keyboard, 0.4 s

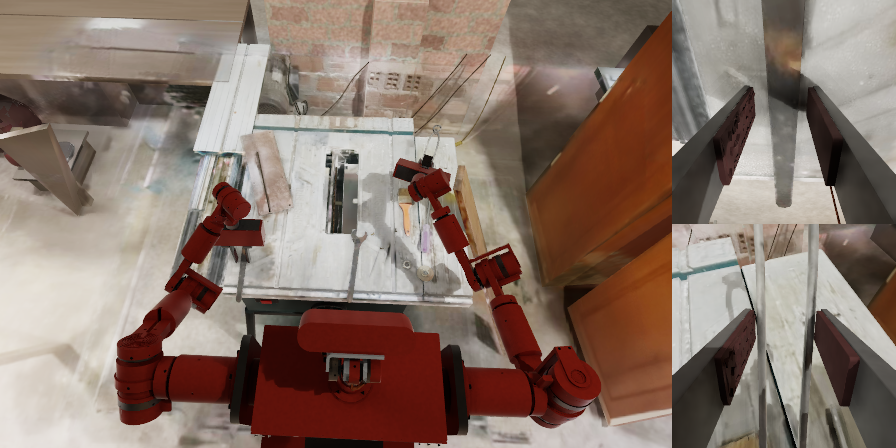R 308 1059 803, 30 59 75, 93 0 -37, 36. L -281 1142 498, -1 98 -18, 100 1 -1, 31. Camera 1156, 1 88 48, 100 -1 0

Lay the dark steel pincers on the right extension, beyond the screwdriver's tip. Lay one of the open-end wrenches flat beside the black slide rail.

R> d12 f35 w14 x17
